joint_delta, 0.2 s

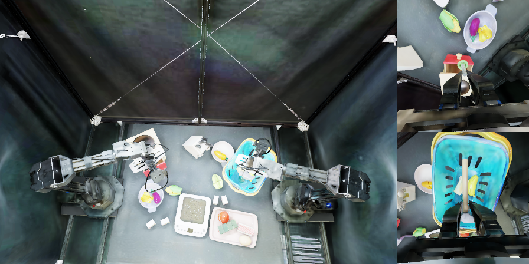R joints -19 -16 35 -15 72 104, 125 -236 146, 24 -9 -97, -44 -90 -2, 14. L joints 23 -15 25 1 79 76, 118 221 178, 0 2 -100, -59 81 2, 10. Camera -213 14 1235, 43 -1 -90, 2 -100 2

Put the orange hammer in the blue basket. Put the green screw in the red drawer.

R496517516501484526486 L524508494496497549490
